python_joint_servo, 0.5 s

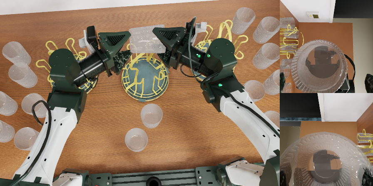R joints 16 81 51 30 -39 91, 376 -27 335, 58 82 0, 0 0 -100, 76. L joints -10 76 50 25 48 -89, 359 57 343, 53 -85 -1, 0 -1 100, 93. Camera 15 32 903, 34 0 -94, -6 -100 -2
right.servo_j([0.281, 1.408, 0.883, 0.518, -0.676, 1.583])
right.gripper.move(0.076)
left.servo_j([-0.179, 1.326, 0.869, 0.435, 0.843, -1.547])
left.gripper.move(0.093)

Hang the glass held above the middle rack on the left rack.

right.gripper.move(0.035)
left.servo_j([-0.228, 1.404, 0.899, 0.497, 0.811, -1.566])
